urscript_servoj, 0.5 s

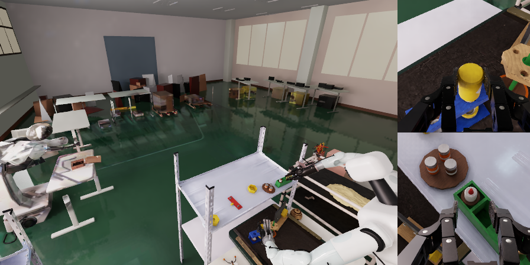R joints 121 -49 -125 44 -9 -44 5, 659 -172 395, 56 55 -62, 76 -63 13, 39. L joints -59 51 70 -35 3 41 35, 549 179 140, 69 -56 -46, -63 -78 1, 32. Camera -117 1122 1421, 79 -45 -42, -49 -87 0
servoj([2.1043, -0.8577, -2.1763, 0.7761, -0.1540, -0.7749, 0.0906]) # right
rq_move(154) # right
servoj([-1.0285, 0.8857, 1.2149, -0.6118, 0.0479, 0.7207, 0.6181]) # left
rq_move(173) # left

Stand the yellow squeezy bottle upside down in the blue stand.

rq_move(153) # right
servoj([-1.0295, 0.9535, 1.2062, -0.4611, 0.0482, 0.8081, 0.6447]) # left
rq_move(255) # left
